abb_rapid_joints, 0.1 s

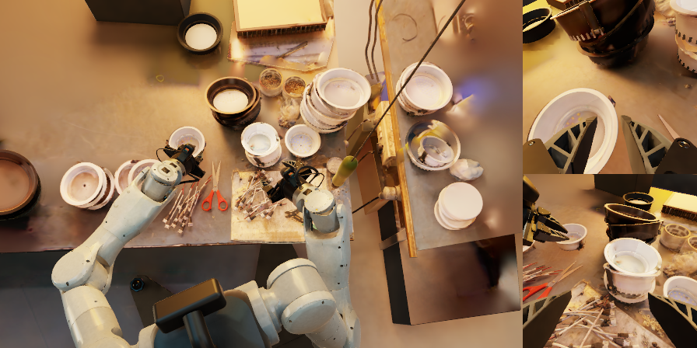R joints -118 -78 124 -134 -3 50 49, 351 -303 166, 77 22 -60, 27 -96 0, 80. L joints 29 -75 -4 -68 -52 31 0, 549 -108 73, 48 -53 -70, -84 -52 -18, 25. Camera 5 -115 1377, 28 -12 -95, -39 -92 0
T_ROB_R: MoveAbsJ [-117.6,-78.3,123.9,-133.9,-3.3,49.7,48.8], vmax, fine, tool0;
T_ROB_R: g_MoveTo 79.6;
T_ROB_L: MoveAbsJ [29.1,-74.9,-4.1,-68.1,-52.4,30.8,-0.1], vmax, fine, tool0;
T_ROB_L: g_MoveTo 25.1;

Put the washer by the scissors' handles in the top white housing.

T_ROB_L: MoveAbsJ [27.8,-73.8,-2.3,-71.6,-55.0,32.1,1.0], vmax, fine, tool0;
T_ROB_L: g_MoveTo 26.0;
